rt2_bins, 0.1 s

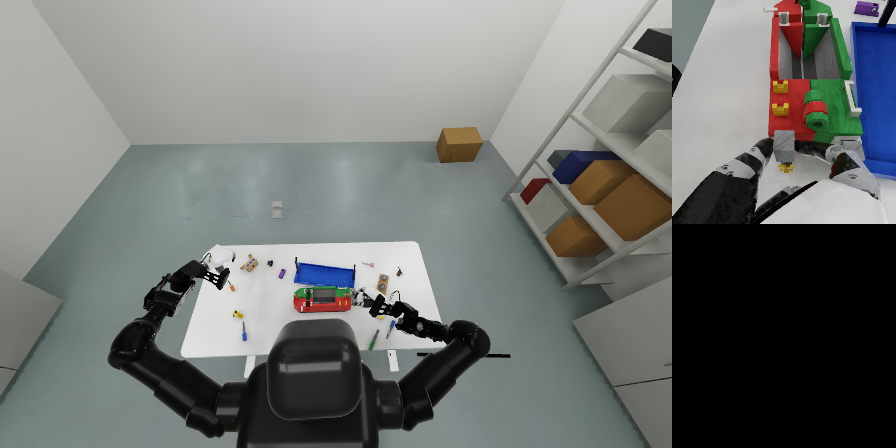R 384 -157 79, -2 83 -55, 100 1 -3, 15, tips -1 129 191, -1 166 211, -15 121 160, -37 126 155, -59 132 151. L 512 374 185, 18 -9 -98, 89 -41 20, 29, tips 6 104 200, 7 167 213, 18 115 159, 40 119 155, 62 123 151. Camera -51 -45 1141, 63 -3 -77, -3 -100 2

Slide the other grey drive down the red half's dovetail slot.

0 128 128 128 128 128 128 255 128 128 128 128 128 128 128 128 128 128 128 128 128 128 128 128 128 128 128 128 128 168 128 128 128 128 128 128 128 128 128 128 128 128 128 128 128
